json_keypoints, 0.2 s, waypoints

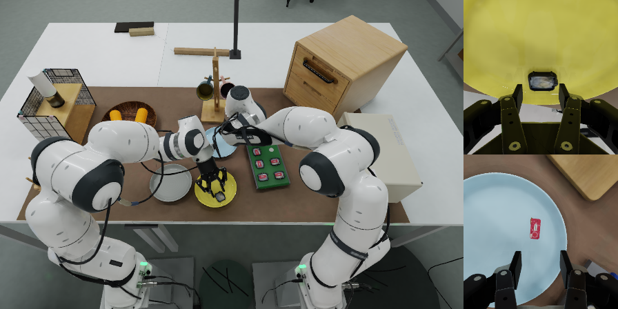R 587 -18 63, 21 11 -97, 68 -73 6, 47. L 288 28 32, -55 -33 -77, 52 -86 0, 48. Camera -156 -12 1037, 53 -2 -85, -1 -100 2
{"right": {"points": [562.0, -32.0, 179.6, 564.6, 6.1, 61.1, 610.2, -42.5, 65.3]}, "left": {"points": [353.4, 67.9, 124.6, 305.6, -0.9, 32.2, 270.3, 57.5, 32.1]}}

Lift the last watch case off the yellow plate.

{"right": {"points": [565.7, -22.4, 172.8, 573.7, 14.6, 54.2, 617.2, -35.1, 60.2]}, "left": {"points": [356.0, 66.3, 116.0, 307.6, -2.9, 24.1, 272.2, 55.5, 24.2]}}
